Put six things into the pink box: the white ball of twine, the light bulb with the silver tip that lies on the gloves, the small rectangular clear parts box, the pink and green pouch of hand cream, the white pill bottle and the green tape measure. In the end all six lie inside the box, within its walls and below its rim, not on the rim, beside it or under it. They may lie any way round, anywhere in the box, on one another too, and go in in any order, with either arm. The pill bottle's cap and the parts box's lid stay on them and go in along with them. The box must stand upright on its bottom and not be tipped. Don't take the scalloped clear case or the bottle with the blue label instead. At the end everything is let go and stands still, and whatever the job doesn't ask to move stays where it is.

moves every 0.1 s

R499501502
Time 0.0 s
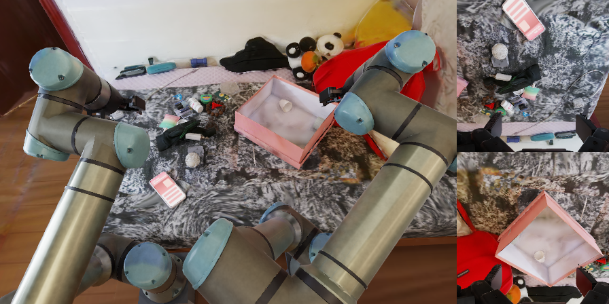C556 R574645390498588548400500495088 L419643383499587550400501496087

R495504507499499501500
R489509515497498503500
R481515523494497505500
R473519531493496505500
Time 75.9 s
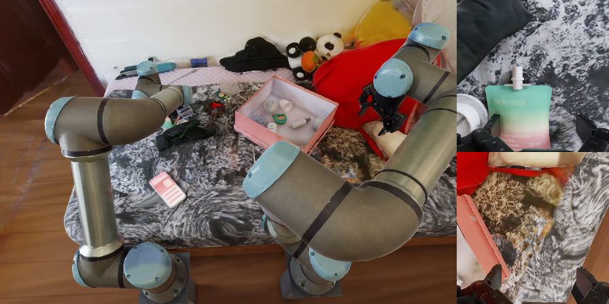C556 R607670387499600500541500409088 L414746462500600500404500528088

L493500502
L494500501
L495500501
L495500501
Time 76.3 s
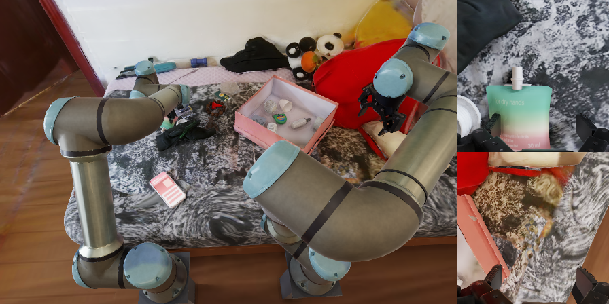C556 R607670387499600500541500409088 L412746462500600500404500528088

L497500501
L497501501
L498501501
L497500501
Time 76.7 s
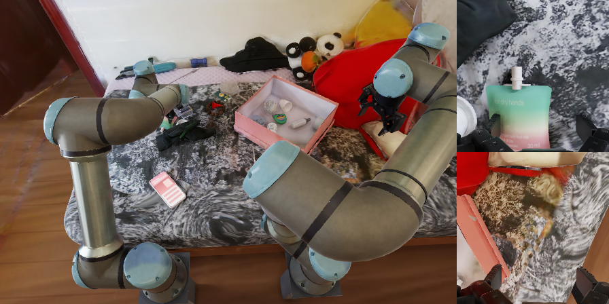C556 R607670387499600500541500409088 L411746463500600500404500528088

L497500501
L497500501
L497501501
L497500501
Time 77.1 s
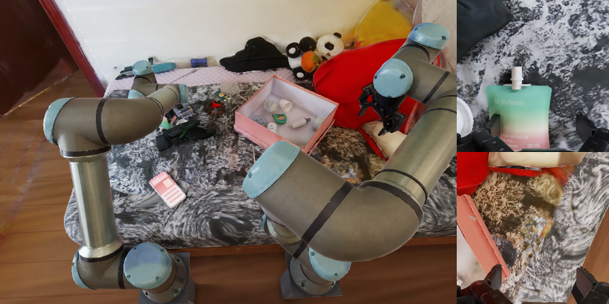C556 R607670387499600500541500409088 L410746463500600500404500528088

L497500501
L497500501
L497501500
L497500500
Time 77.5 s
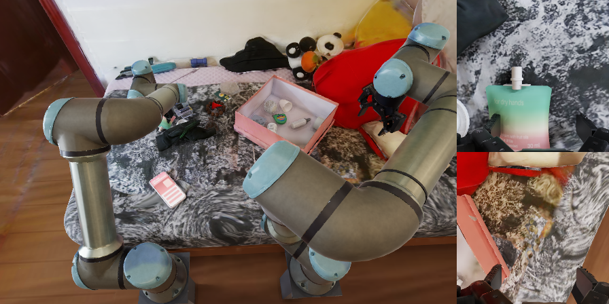C556 R607670387499600500541500409088 L409746464500600500404500528088

L498500500
L498500501
L498501501
L498501501
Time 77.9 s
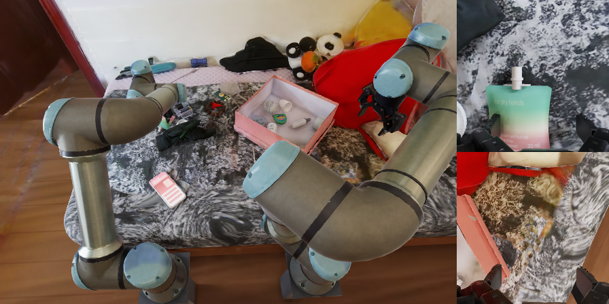C556 R607670387499600500541500409088 L408746464500600500404500528088

hold
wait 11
L500493500
L500486500
L504483498
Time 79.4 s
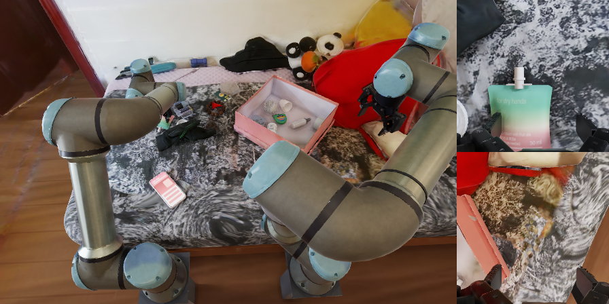C556 R607670387499600500541500409088 L408744464500600500404500528088

L509484496
L510491496
L507495497
L504498499
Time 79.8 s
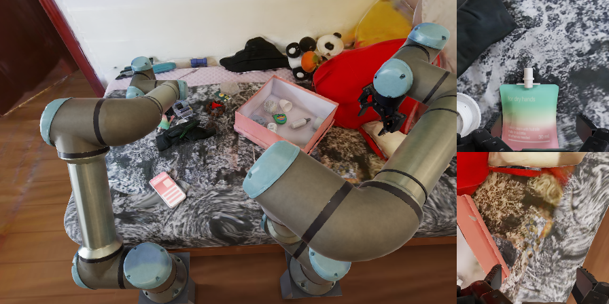C556 R607670387499600500541500409088 L410741463500600500404500528088

L504498499
L503498499
L503498499
L503498499
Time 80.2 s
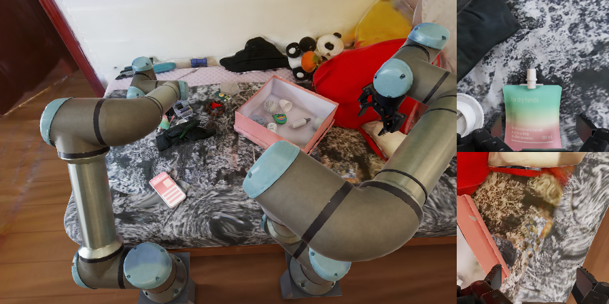C556 R607670387499600500541500409088 L411741462500600500404500528088

L504498499
L503498499
L503498499
L503498499
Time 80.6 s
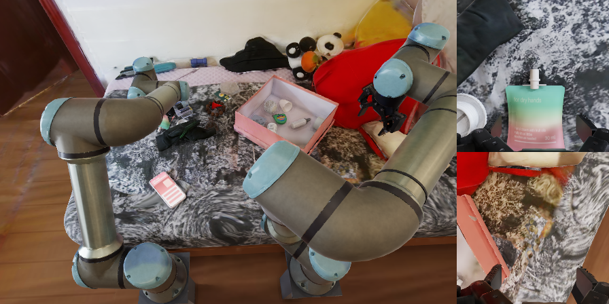C556 R607670387499600500541500409088 L412741462500600500404500528088

L504498499
L504498499
L503498499
L502498499
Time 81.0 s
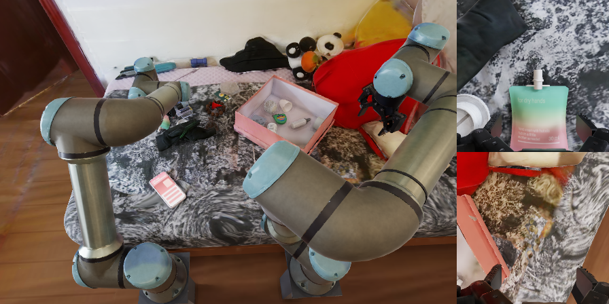C556 R607670387499600500541500409088 L413741461500600500404500528088

L502498500
L502498500
L501498500
hold
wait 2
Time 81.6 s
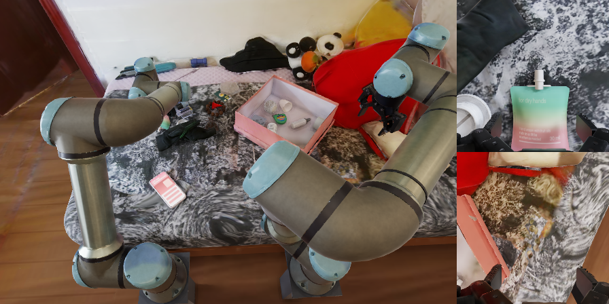C556 R607670387499600500541500409088 L413741461500600500404500528088

hold
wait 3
L500506501
L499512501
L498518501
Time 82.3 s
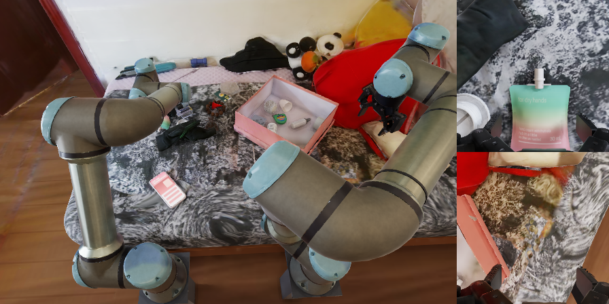C556 R607670387499600500541500409088 L414743462500600501404500528088

L498515500
L498511500
L499508499
L499506499499500501460
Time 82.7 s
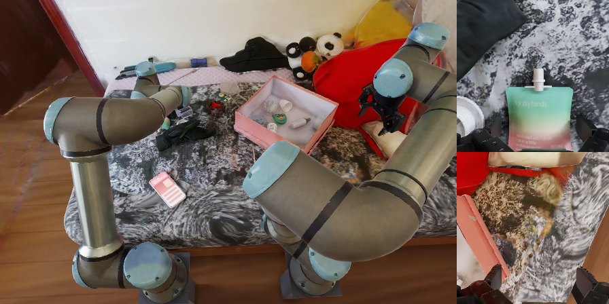C556 R607670387499600500541500409088 L413746462500600501404500528088

L500504499499500501460
L500502500499500500460
L500502500500500500460
L500502500500500500460
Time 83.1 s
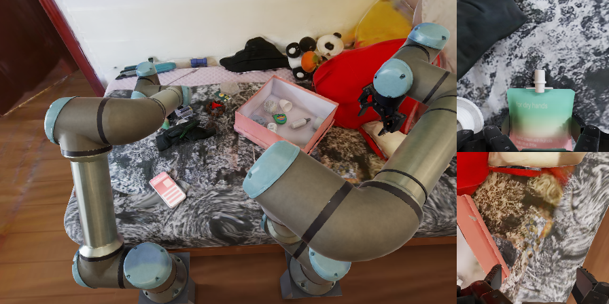C556 R607670387499600500541500409088 L413746462500600500404500528073

L500502500500500500460
hold
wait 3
L500491499
L500480499
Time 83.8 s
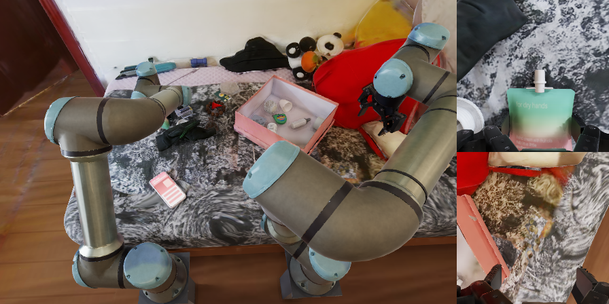C556 R607670387499600500541500409088 L413745461500600500404500528073

L502463500
L504453500500499500490
L516447497500495500490
L526448495500490500490
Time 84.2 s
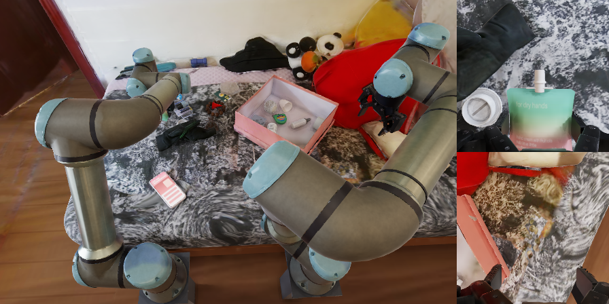C556 R607670387499600500541500409088 L417729461500600500403500524073

L538452492500488500490
L542455491500488500490
L545458490500489500490
L546460490500488500490
